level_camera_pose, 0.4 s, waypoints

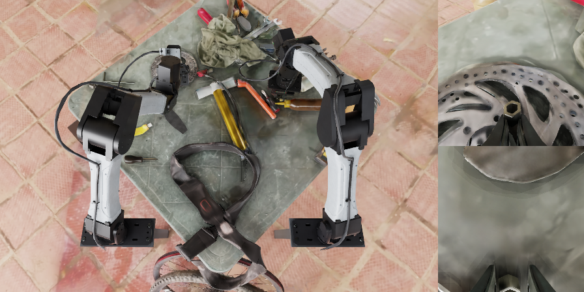R 205 810 466, 1 100 4, 99 0 -14, 25. L -157 803 580, -1 48 88, 100 1 0, 10. Camera 828, 0 95 32, 100 0 0
R551703367501600504599500486025 L461701395499548588600501500010

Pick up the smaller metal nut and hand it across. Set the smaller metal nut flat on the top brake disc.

R551703366501600503599499485000 L461700395500548588600501500023
